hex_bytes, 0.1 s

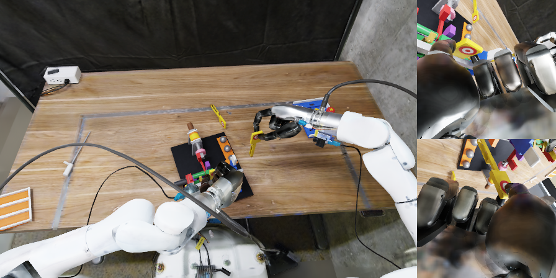R 142 634 441, -70 68 -22, 25 -6 -97, 6, tips -13 -157 234, -14 -170 235, 3 -143 142, 23 -147 143, 40 -148 124. L 18 704 344, -28 50 82, 94 0 33, 30, tips -44 147 232, -44 187 232, -19 151 138, 1 153 133, 18 163 120. Camera 875, 0 83 55, 100 0 0

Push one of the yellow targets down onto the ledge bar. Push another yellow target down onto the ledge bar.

800800800800800800FFF8008008008008008008008008008008008008008008007FF7FF80A8008008009DB7F67ED806800800800800800800800800800800800800
